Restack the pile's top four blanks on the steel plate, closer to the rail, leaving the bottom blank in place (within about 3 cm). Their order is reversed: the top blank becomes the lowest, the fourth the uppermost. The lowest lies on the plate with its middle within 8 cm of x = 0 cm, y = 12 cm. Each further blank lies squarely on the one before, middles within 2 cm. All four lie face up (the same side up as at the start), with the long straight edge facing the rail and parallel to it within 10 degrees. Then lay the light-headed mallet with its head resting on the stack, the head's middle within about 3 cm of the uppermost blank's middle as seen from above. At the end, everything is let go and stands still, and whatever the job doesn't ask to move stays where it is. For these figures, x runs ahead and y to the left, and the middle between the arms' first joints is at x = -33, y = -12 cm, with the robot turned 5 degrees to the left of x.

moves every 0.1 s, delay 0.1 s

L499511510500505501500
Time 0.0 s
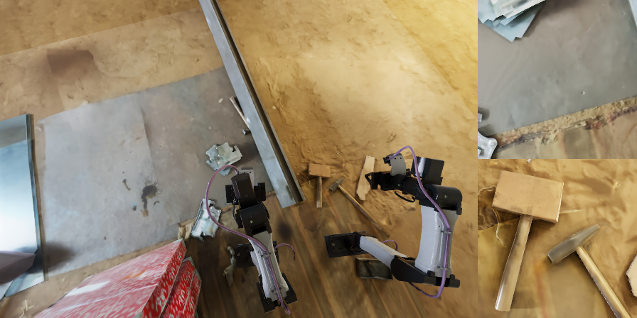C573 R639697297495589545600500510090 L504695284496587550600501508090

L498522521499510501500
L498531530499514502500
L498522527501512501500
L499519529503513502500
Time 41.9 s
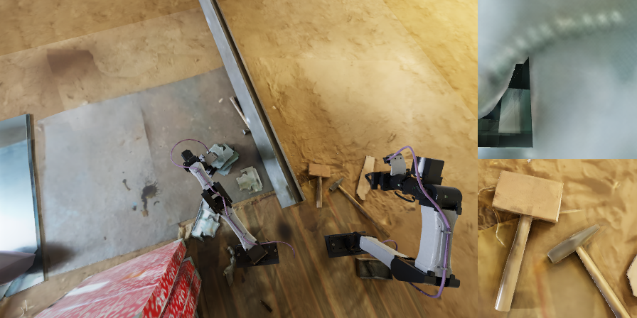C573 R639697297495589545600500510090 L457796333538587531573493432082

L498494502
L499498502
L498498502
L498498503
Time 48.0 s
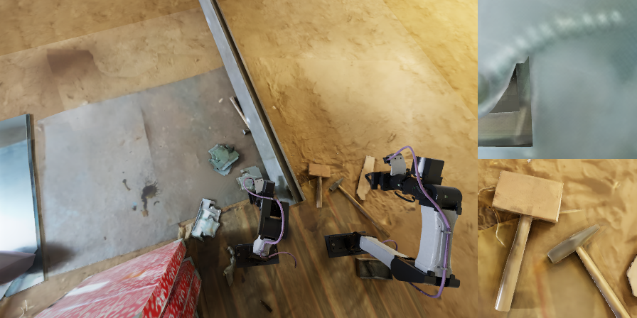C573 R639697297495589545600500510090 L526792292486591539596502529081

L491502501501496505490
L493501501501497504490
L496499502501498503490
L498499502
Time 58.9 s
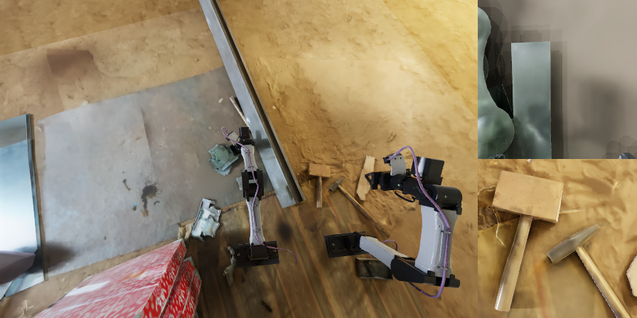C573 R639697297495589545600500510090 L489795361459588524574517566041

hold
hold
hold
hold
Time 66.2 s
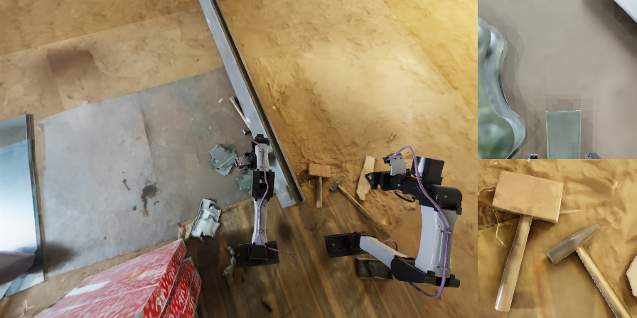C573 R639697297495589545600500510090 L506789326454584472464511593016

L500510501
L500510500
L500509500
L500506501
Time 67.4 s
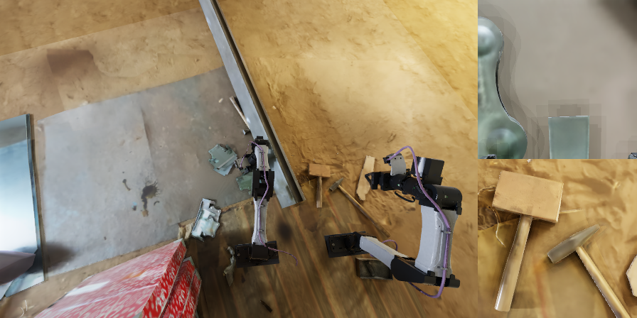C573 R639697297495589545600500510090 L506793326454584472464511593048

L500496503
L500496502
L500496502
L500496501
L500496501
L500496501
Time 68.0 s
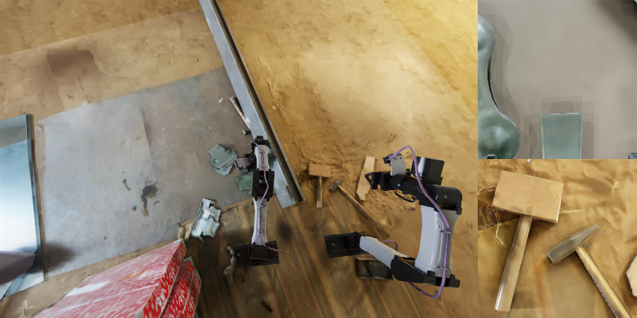C573 R639697297495589545600500510090 L506794326454584473464510593048

L500495502
L500496502
L500496502
L500496502
L500496502
L500497501
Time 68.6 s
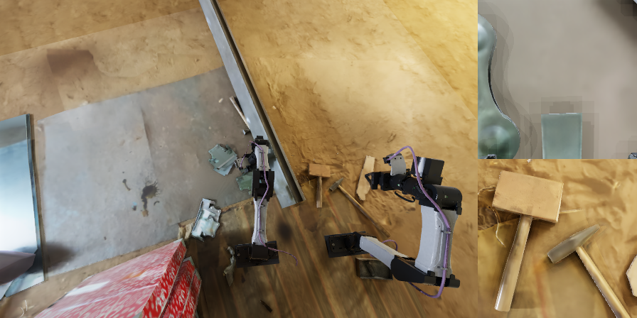C573 R639697297495589545600500510090 L506793326454585473464510593048

hold
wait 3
L500486501
L499472503
L496469509500506499500
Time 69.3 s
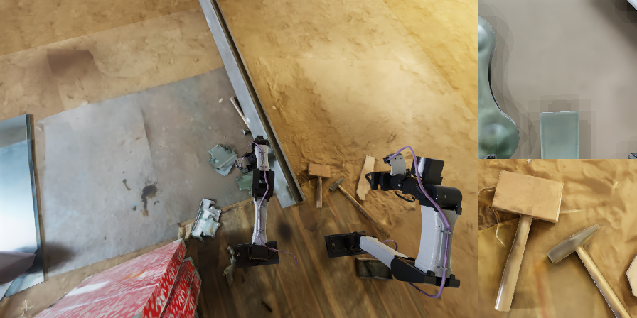C573 R639697297495589545600500510090 L506792326454585473464510593048

L493470515501513499500
L488481517501520499500
L485492518500525499500
L482501521500527499500
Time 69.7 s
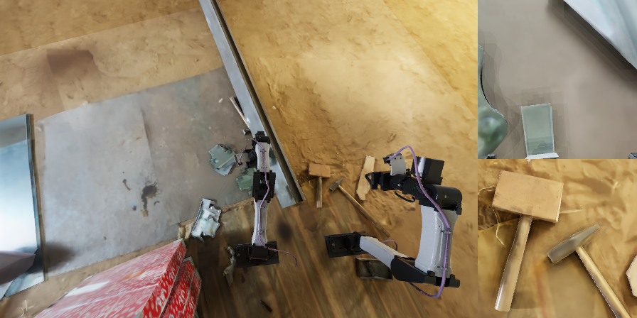C573 R639697297495589545600500510090 L505783330452586480474508596048

L481504526502528499500
L481503530503529499477
L482501532504530499477
L482499535505531499487
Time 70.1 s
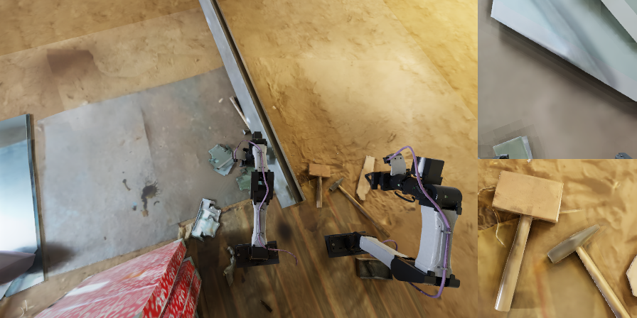C573 R639697297495589545600500510090 L500783334451587491498509600032

L482498535506531499500
L483499536506531499500
L485499537506531498500
L487499538506531498500
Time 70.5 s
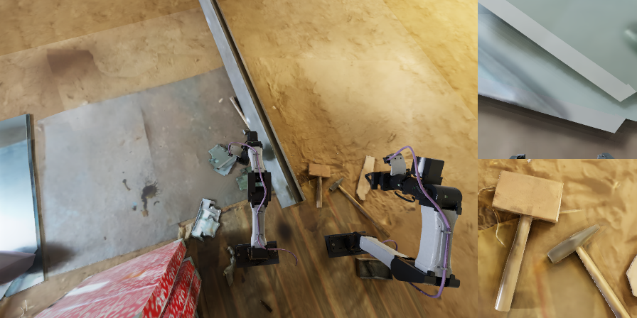C573 R639697297495589545600500510090 L494783341452587508528507596026

L488499537506531497500
L489499536506531497500
L489498536507532497500
L490497535507532497500
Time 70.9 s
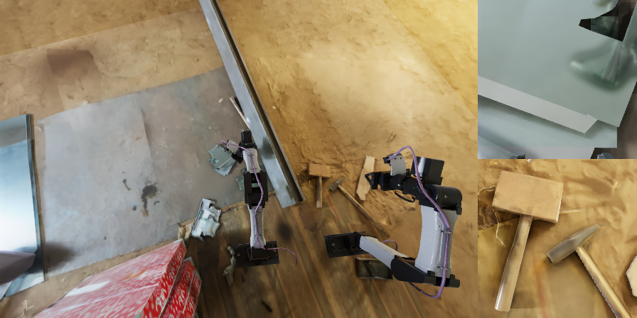C573 R639697297495589545600500510090 L490784346457589519549505587026

L492497534507531497500
L496496529507525498500
L498498527507518499500
L499500525507512499500
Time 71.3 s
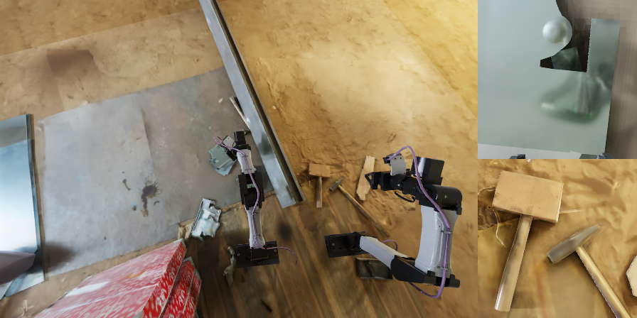C573 R639697297495589545600500510090 L486784351466589529568503573026

L498501524506508499500
L496502525506506499500
L494506523505504499500
L494517516502504499500
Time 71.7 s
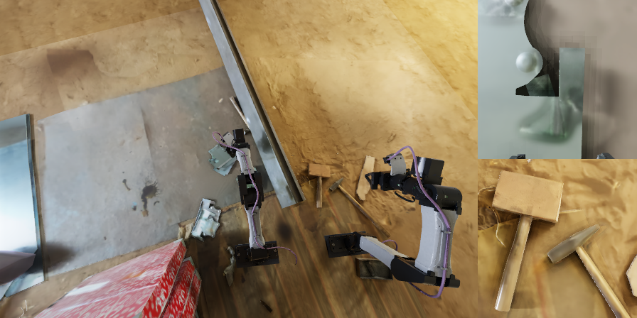C573 R639697297495589545600500510090 L486780357467588535572499569026

L495524510500503498500
L497525506499503498500
L498520506500503498500
L499516507501503498500
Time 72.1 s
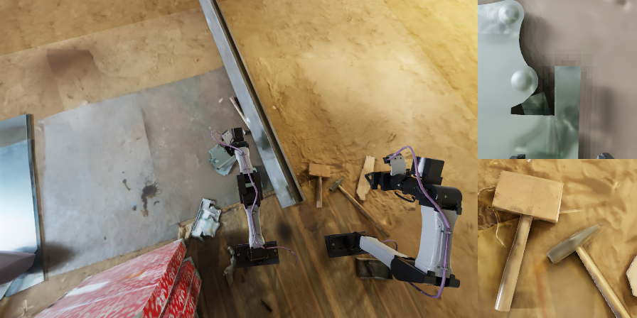C573 R639697297495589545600500510090 L485781358468588535573499569026

L500515509502503499500
L499515509502503499500
L499515508502503499500
L499514507502502499500
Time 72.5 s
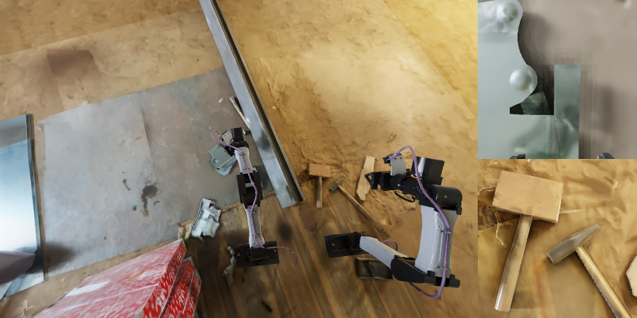C573 R639697297495589545600500510090 L485782358468588535573499568026

L499508506
L499502506
L500497505
L500496504
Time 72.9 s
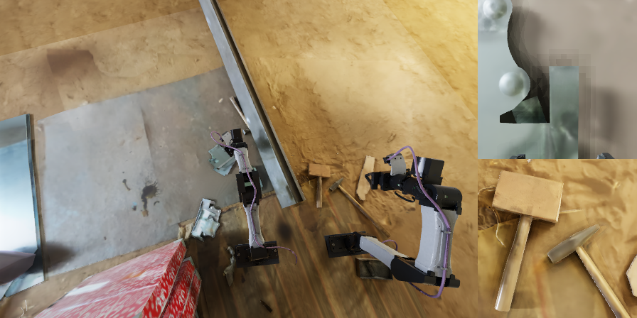C573 R639697297495589545600500510090 L484786359470588536574498567026

L500498501
hold
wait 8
L497507506
L494514511499501500500
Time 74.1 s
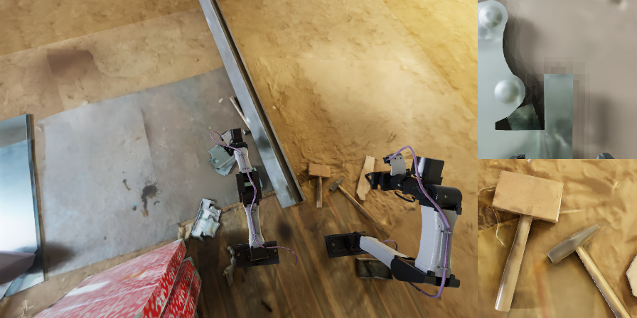C573 R639697297495589545600500510090 L484785360470588537574497567026

L492520513
L494524502496501500500
L495527495494500500500
L496523495495500500500
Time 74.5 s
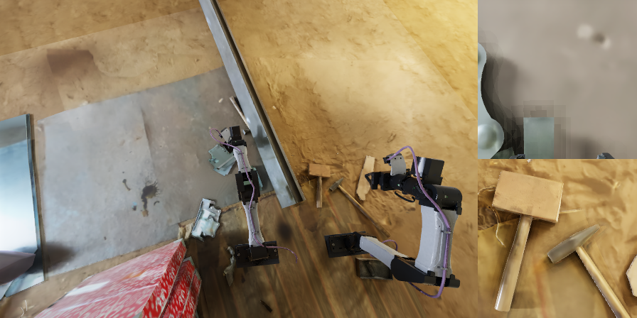C573 R639697297495589545600500510090 L482788366469587539574496567026

L496519500497501500500
L496516498497501500500
L496515497497501500500
L496516497497500500500
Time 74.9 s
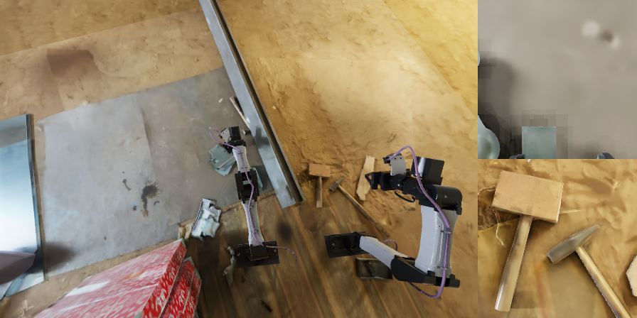C573 R639697297495589545600500510090 L482791367469587539575497567026

L496517498497500499500
L496517497497500499500
L497518495496500499500
L498516494496501499500
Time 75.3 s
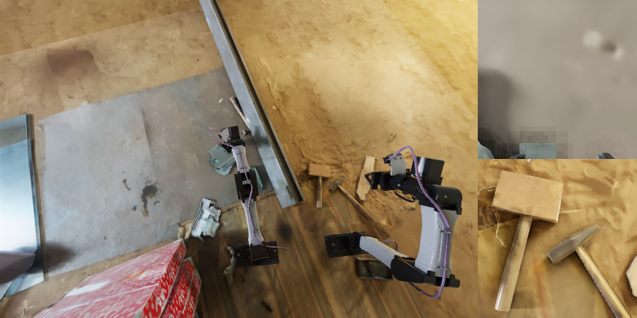C573 R639697297495589545600500510090 L480793368469587539574497567026

L499513495497501499500
L500511494497501500500
L500510495
L500510495
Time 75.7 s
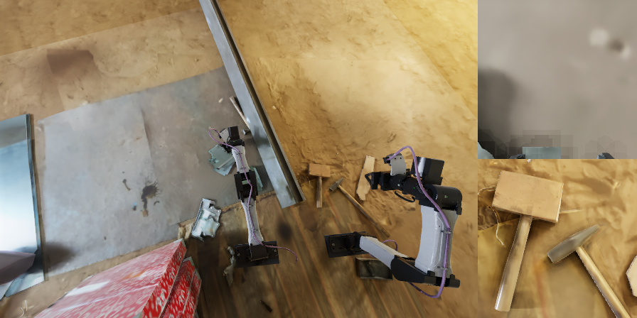C573 R639697297495589545600500510090 L480794368469587538574498567026

L500510495
L500510495
L500509495
L500506496
L499503497
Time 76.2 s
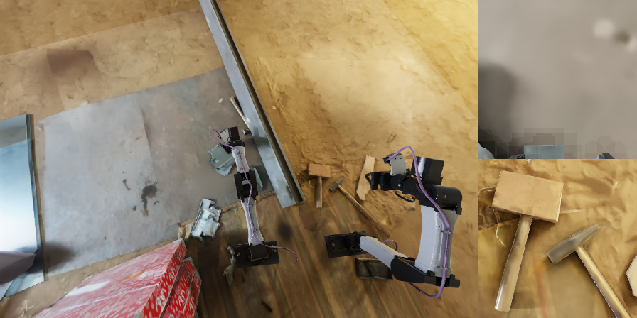C573 R639697297495589545600500510090 L480796367469588537575499566026

L499502497
L500502498
L500502498
hold
hold
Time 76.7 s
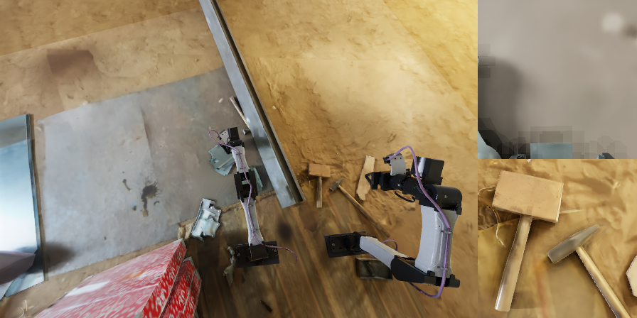C573 R639697297495589545600500510090 L480797367469588536575499566026

L500498501
L500497502
L500497502
L500499502
L500502502
L500504502
L500506502
L500508502
L500509501
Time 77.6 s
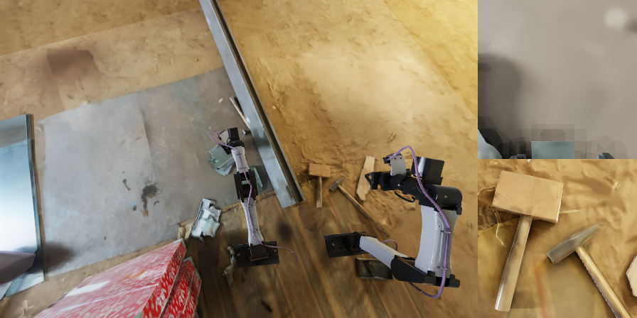C573 R639697297495589545600500510090 L480797366469588536575499566026

L500507501
L500505502
L500503502
L501504501
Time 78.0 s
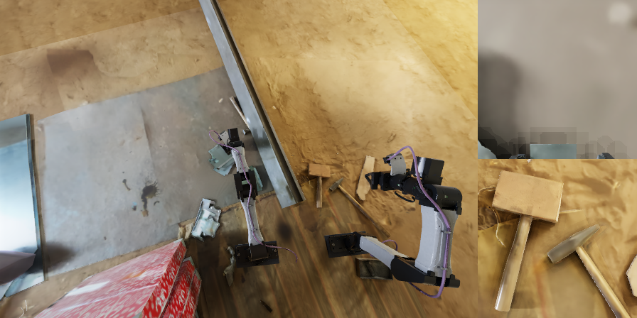C573 R639697297495589545600500510090 L480799366469588536575499566026

L501504501
L500504501
L501504500
L501503501
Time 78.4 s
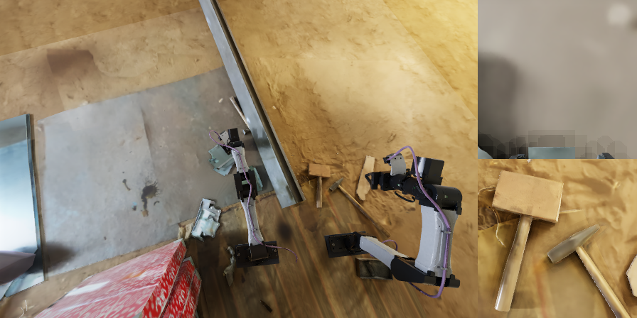C573 R639697297495589545600500510090 L480799366469588536575499566026

hold
hold
L501502500
L501503500
L501504500
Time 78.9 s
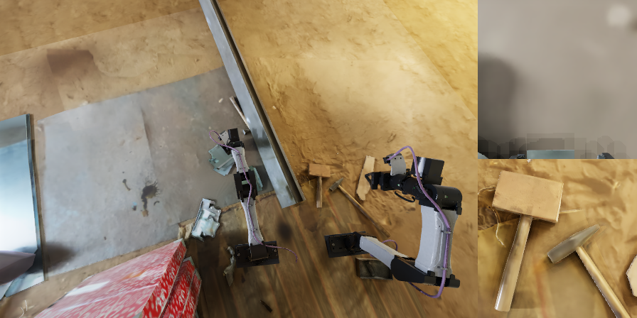C573 R639697297495589545600500510090 L480799367469588537575499566026

L501504499
L501504499
L501504498
L501504498
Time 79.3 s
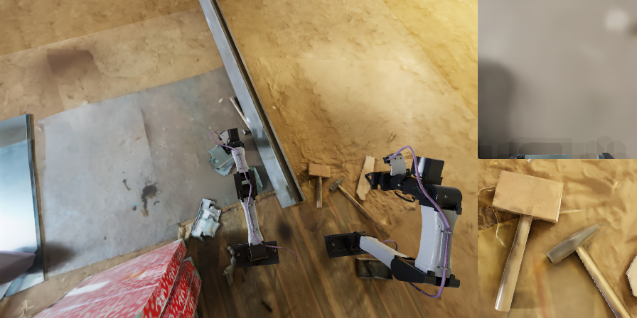C573 R639697297495589545600500510090 L480799367469587537575499566026

L501504498
L501504498499500499474
L501504498499500499474
L502504498499500499484
L502503498499500499484
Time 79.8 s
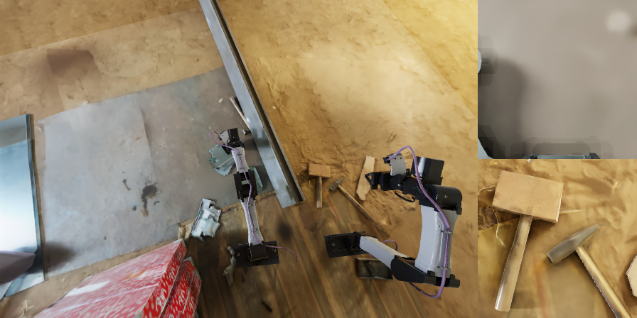C573 R639697297495589545600500510090 L480799367468587537575499566016

L502503498499500499484
L502503498
L502503498
L502503498
L501503498
L501503498
L501503498
L501503498
L501503498
L501503498
L500502498
L500502498
L500503498
L501503498
L501498497
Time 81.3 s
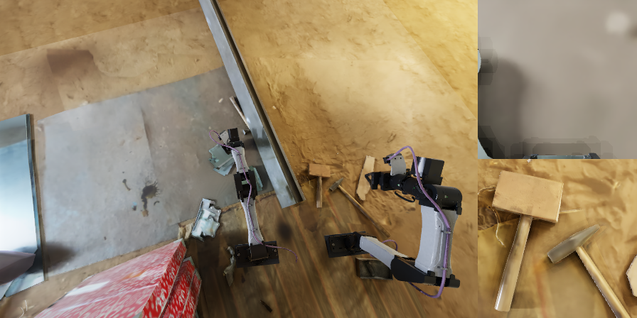C573 R639697297495589545600500510090 L480799367468587537575499567016

L501493497
L501487495
L502481494
L502481494
L501481496
L500481497
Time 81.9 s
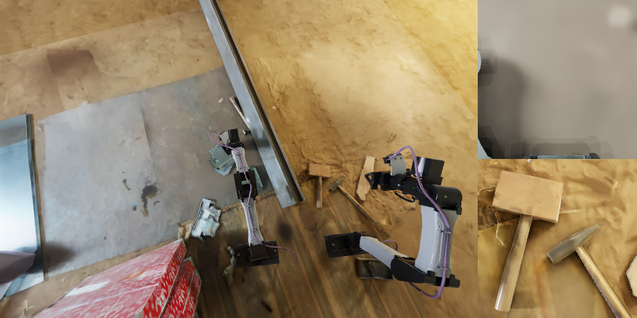C573 R639697297495589545600500510090 L480799367469587537575499566016

L500481498
L500481498
L500481498
L500482499
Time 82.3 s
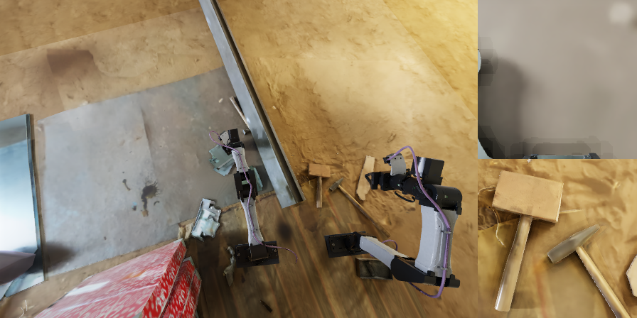C573 R639697297495589545600500510090 L480799366469588536575499566016

L499482502
L498483506503500501490
L497483510505500502490
L496484512506500502490
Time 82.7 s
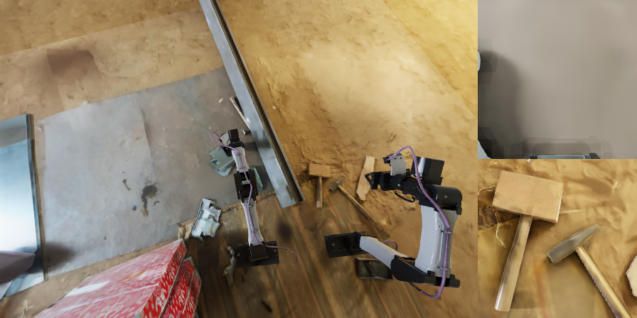C573 R639697297495589545600500510090 L481799362471590531575501566016

L496484513506500502490
L496485513506500502490
L496488512505500502490
L496491510505500502490
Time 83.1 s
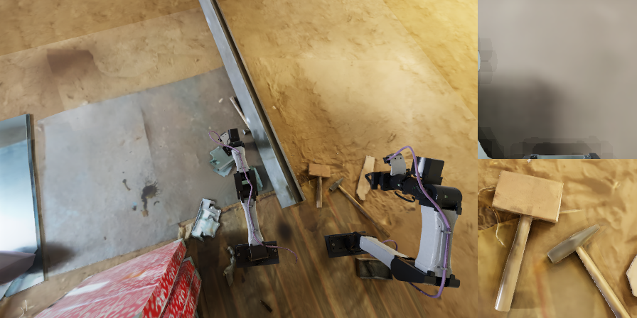C573 R639697297495589545600500510090 L481798363471590533575500566016

L497492508504500502490
L497494506503500502490
L498496503
hold
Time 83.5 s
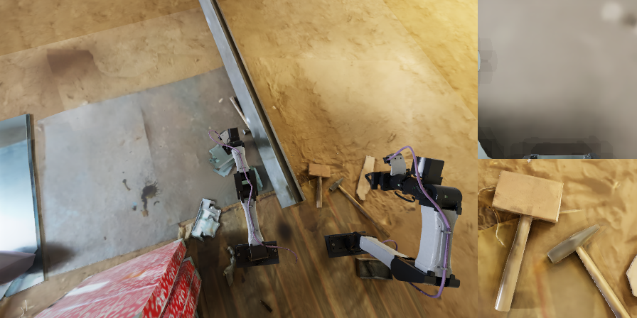C573 R639697297495589545600500510090 L481795366470588536575498566016

L499501498
L499502498
L500502498
L500502498
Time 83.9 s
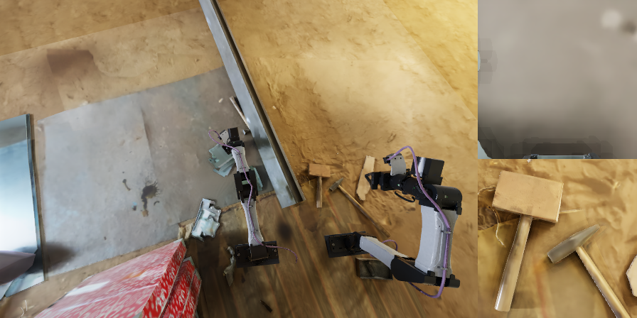C573 R639697297495589545600500510090 L480795366469588537575498567016

L500502498
L501502498
L501502498
L501502498
L500502499
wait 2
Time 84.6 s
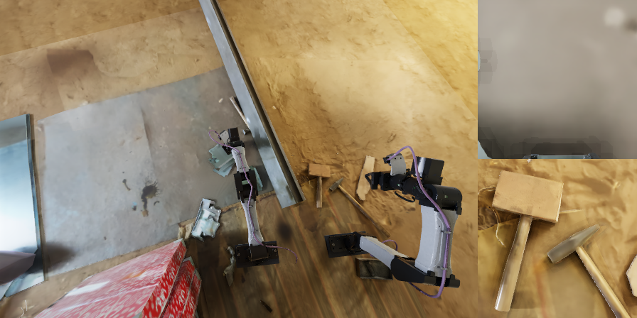C573 R639697297495589545600500510090 L480795366469588536574499567016

hold
R497511503500501500460 L501486498
R494523506499502500460 L501471497
R494522506499502500477 L501471497
R494523508500503500500 L503465493500499500490
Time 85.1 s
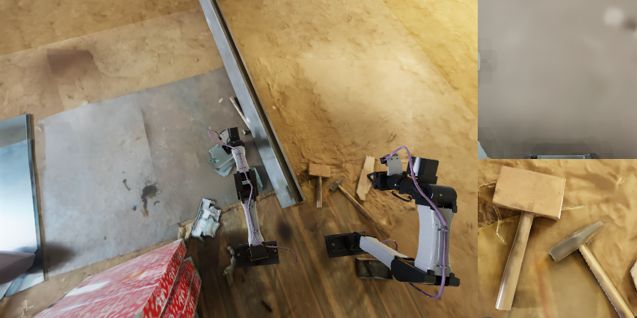C573 R638702297495590542599501510050 L480792365469588536575499567016

R494523512503505499500 L506468487499497500490
R492531512502505499500 L510481477499489500490
R492532513502506499500 L512488475501481500490
R493530515503506499500 L516497473502476501490
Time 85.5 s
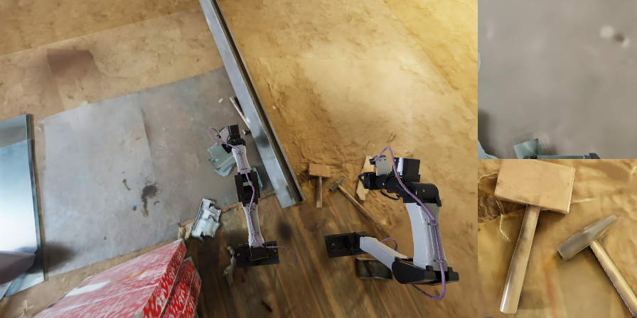C573 R635712298495592539600502509049 L481780362466587536572499570016

R493529517504506499500 L519501475504473501490
R493530517503506499500 L517501474506471502490
R493532517503507499500 L514500472507469502490
R493534517502507499500 L512497471507468503490
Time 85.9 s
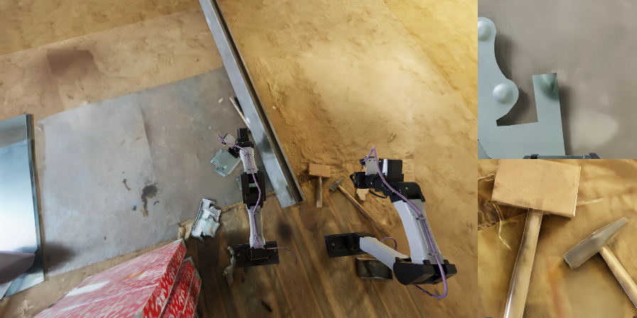C573 R632723301497592540600501505049 L488780353458586528555500584016

R492536517502507499500 L511496471507468503490
R492535517502506499500 L512497469506468503490
R492535517502506499500 L513500464505468503490
R492535517502506499500 L513502461503468503490
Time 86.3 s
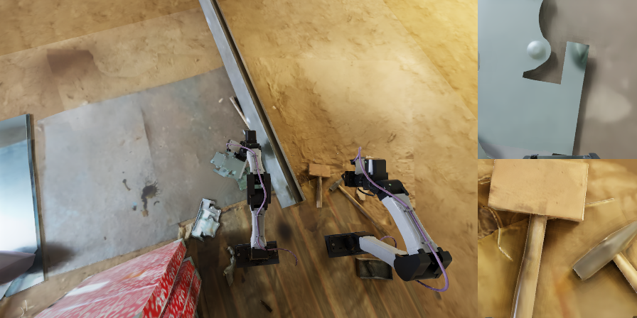C573 R629735304499592538600501501049 L493778347449583522530493595016

R492535517502506499500 L514502459502468503490
R492535517502506499500 L513502458502468503490
R492535516502507499500 L513501457502468504490
R492535516502507499500 L512501457501468504490
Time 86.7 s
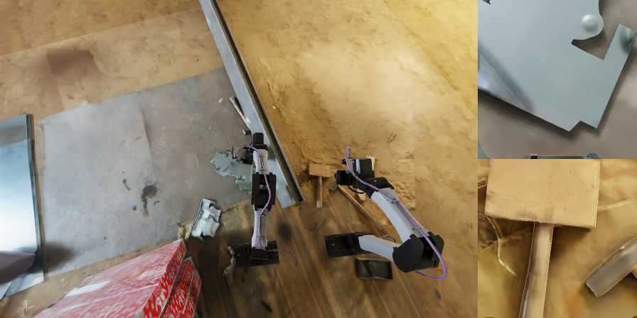C573 R625748308500593536600501497049 L499778338443581511500487599016

R492536515502506499500 L512501457500468504490
R493534514502506499500 L509507464499475504490
R494529513502506499500 L505512471498482504490
R495524511502505499500 L502518474496487503490
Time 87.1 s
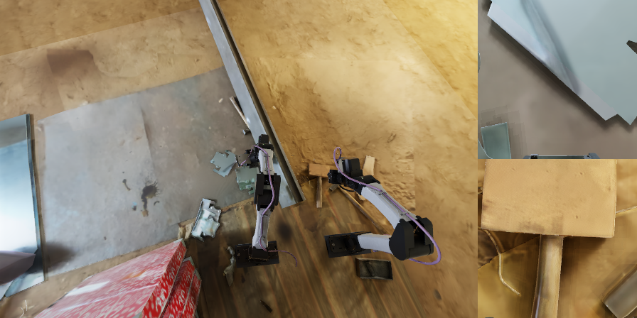C573 R623758311502594535600501494049 L503776332441581502478482596016

R498515508503504499500 L500519476494491503490
R499514506502503499500 L499522477492494503490
R499514504501503499500 L499524478491497503490
R498515503500503498500 L499525478490498503490
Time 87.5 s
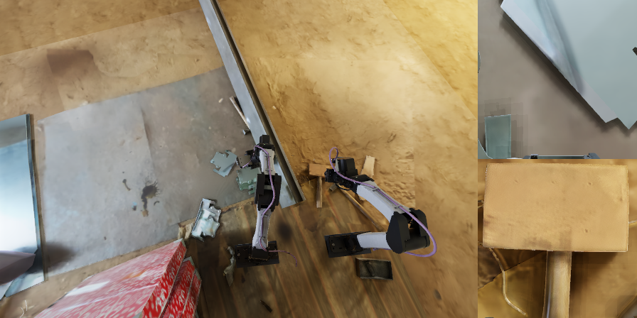C573 R621762313502593537600501491049 L504776332441580501471477593016

R498515501500503498500 L498526478489499503490
R499514501500502498500 L498526480490499502490
R500514501499502498500 L498527480490499502490
R500514501499502498500 L499528480490499502490
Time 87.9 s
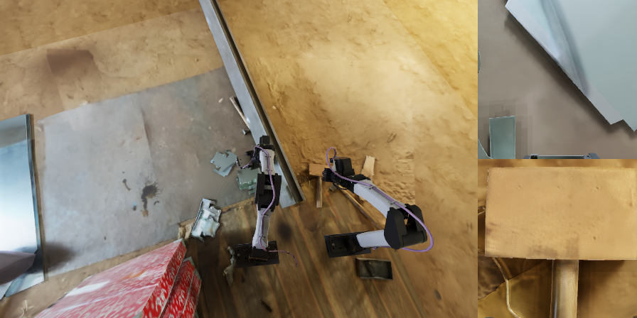C573 R620765314502593537599502490049 L504777331440580500470477593016

R500512500499502498500 L498527481490499502490
R500508500 L498526481490499502490
R501505499 L499524480490499502490
R502505499 L499523480490499502490
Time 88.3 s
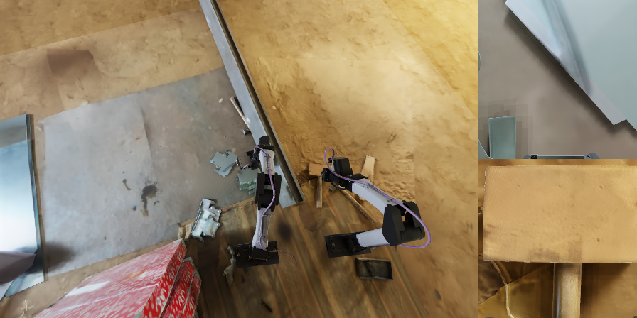C573 R620767315502593537599501490049 L504778331440580500470477593016

R502505498 L498523480490499502490
R502505498 L499520482491499502490
R501504497 L499512486493499502490
R501502498 L500502493496500501490
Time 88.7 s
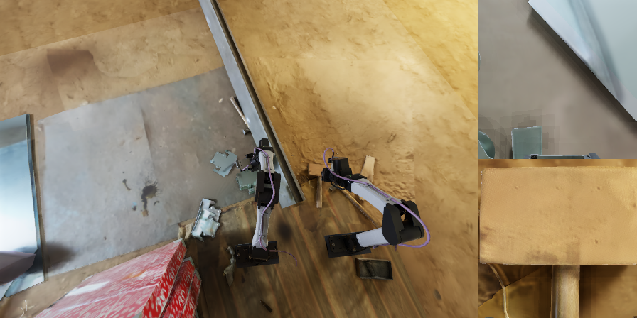C573 R620768315504593537599500489049 L503784327440580495470483594016

L500497498
L500496500
L499497501
L500497502
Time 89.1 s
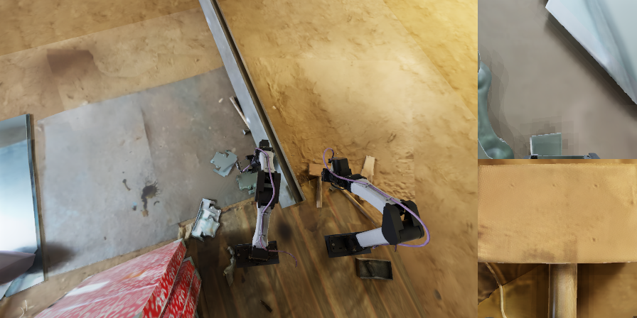C573 R620768315505593537599500488049 L503785325439579492470486594016

L500497502
L500497502
L500497502
L500497502
L500497502
L500498502
L500501502
L499504502
L499504502
L499507502
L499510502
L499510501
L499512500
L499513499
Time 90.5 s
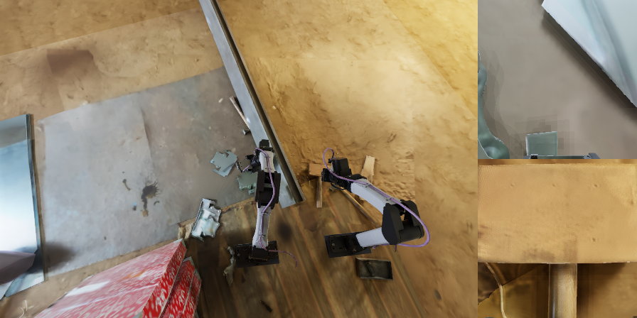C573 R620768315505593537599500488049 L504785326439579493470485594016

L498514498
L498514497
L498514497
L499514496
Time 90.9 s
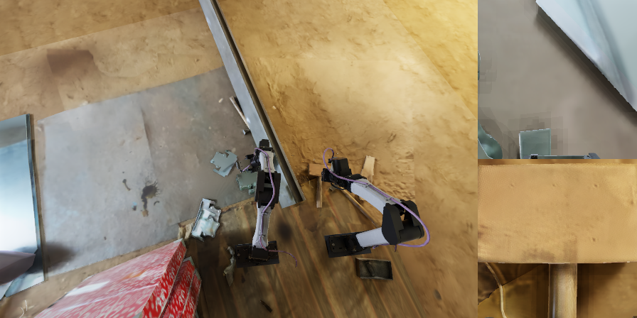C573 R620768315505593537599500488049 L504785327439579494470483594016

L499514496
L499514496
L499514496498500500514
L499512496498500500506
L500507497
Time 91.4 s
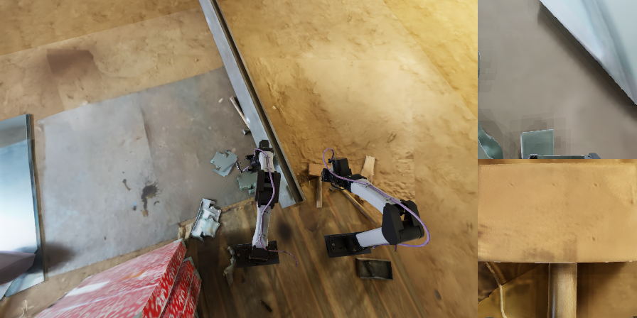C573 R620768314505593536599500488049 L504787326439579494470484594021

L500503499
hold
hold
hold
